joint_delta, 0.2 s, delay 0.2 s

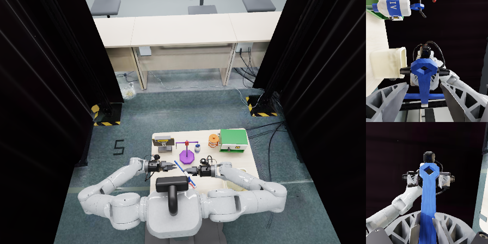R joints -75 -17 31 -110 114 32 40, 249 -58 256, 7 100 -6, 6 -6 -100, 20. L joints 60 -34 -22 -94 -108 44 -45, 288 7 255, -8 -100 5, -6 6 100, 45. Camera -155 -43 1414, 56 -1 -83, -5 -100 -2

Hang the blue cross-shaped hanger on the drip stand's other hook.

R500500500500500500500480 L501473502486477488546501
